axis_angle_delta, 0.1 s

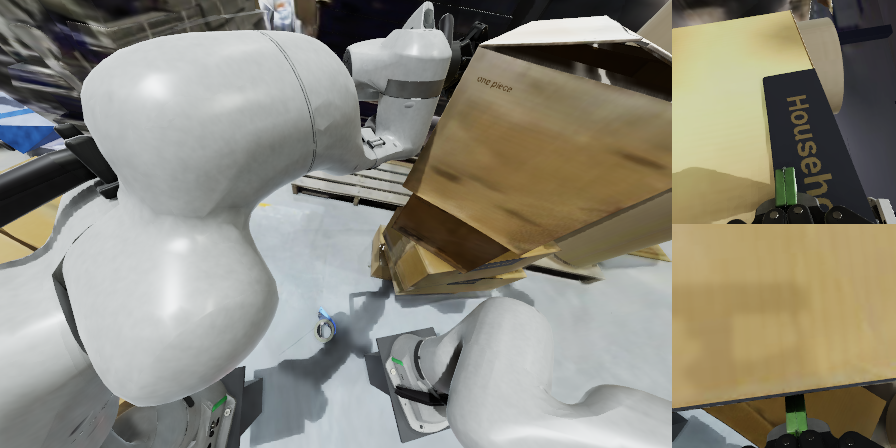R 341 -680 1053, 51 30 -81, 64 -76 12, 0. L 548 -439 1048, 21 -98 3, -3 3 100, 0. Camera 78 -4 1163, 54 -17 -82, -17 -98 9

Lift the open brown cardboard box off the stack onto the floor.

right position: 0.6 0.8 2.3; rotation: 0.90 -0.31 0.30 1.0
left position: -0.8 -0.7 2.2; rotation: -0.26 0.02 -0.97 0.9; gripper: 0.0
